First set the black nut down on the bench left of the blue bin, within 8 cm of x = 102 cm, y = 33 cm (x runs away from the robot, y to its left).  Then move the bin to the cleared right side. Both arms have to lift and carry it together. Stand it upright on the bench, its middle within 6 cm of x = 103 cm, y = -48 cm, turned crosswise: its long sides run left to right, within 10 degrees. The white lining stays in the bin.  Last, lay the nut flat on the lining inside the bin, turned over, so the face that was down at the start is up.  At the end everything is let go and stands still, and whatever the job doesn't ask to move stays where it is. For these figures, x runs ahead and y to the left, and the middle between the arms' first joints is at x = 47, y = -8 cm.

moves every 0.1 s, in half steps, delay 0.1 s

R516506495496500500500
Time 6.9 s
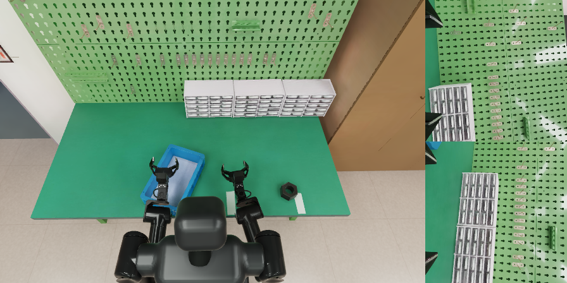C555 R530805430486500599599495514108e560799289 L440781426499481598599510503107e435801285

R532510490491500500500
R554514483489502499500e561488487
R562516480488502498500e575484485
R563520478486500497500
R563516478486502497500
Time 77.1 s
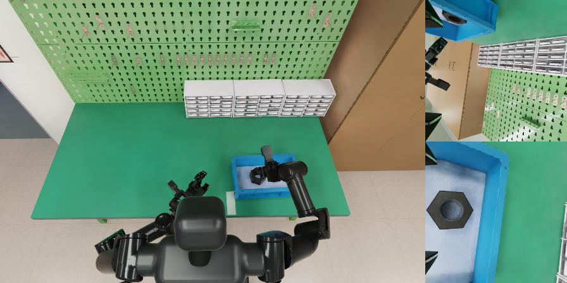C555 R571816417491586549598500518107e601768320 L499787396565501576491401509108e395787302

done
